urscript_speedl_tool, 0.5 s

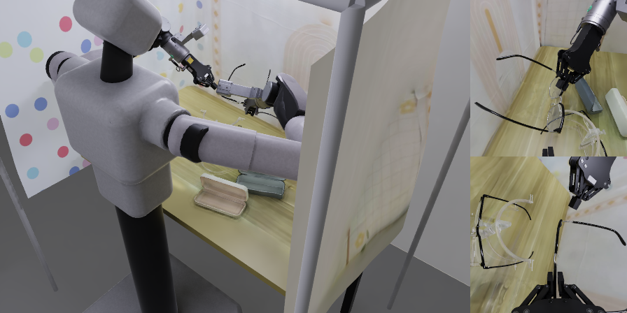R 38 822 1240, -29 61 74, 27 -69 67, 6. L -70 814 1330, 71 65 -27, -42 8 -91, 0. Camera 1060, 0 65 76, 100 0 0

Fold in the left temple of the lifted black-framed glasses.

speedl(in_tool([-0.015, 0.009, 0.004, -0.09, -0.03, -0.05]), a=5) # right
rq_move(255) # right
speedl(in_tool([0.011, -0.035, 0.009, -0.05, -0.10, -0.03]), a=5) # left
rq_move(255) # left
